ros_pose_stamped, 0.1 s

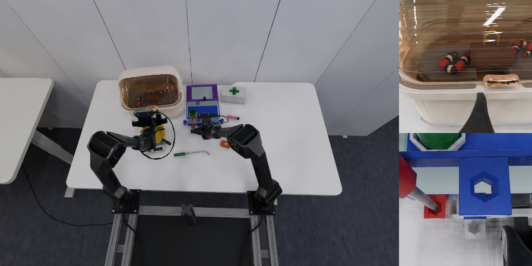R 384 -56 21, 50 3 -86, 5 -100 0, 12. L 403 223 169, 93 12 -35, 13 -99 -1, 57. Camera -175 -42 1079, 45 2 -89, 1 -100 -2
right_pose: {position: {x: 0.3842, y: -0.0556, z: 0.0210}, orientation: {x: -0.965, y: -0.025, z: -0.261, w: 0.009}}
right_gripper: {position: 0.0119}
left_pose: {position: {x: 0.4030, y: 0.2227, z: 0.1690}, orientation: {x: -0.820, y: -0.051, z: -0.569, w: 0.039}}
left_gripper: {position: 0.0569}

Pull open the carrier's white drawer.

right_pose: {position: {x: 0.3480, y: -0.0573, z: 0.0201}, orientation: {x: -0.965, y: -0.026, z: -0.260, w: 0.007}}
right_gripper: {position: 0.0000}
left_pose: {position: {x: 0.4030, y: 0.2227, z: 0.1690}, orientation: {x: -0.820, y: -0.052, z: -0.569, w: 0.039}}
left_gripper: {position: 0.0581}
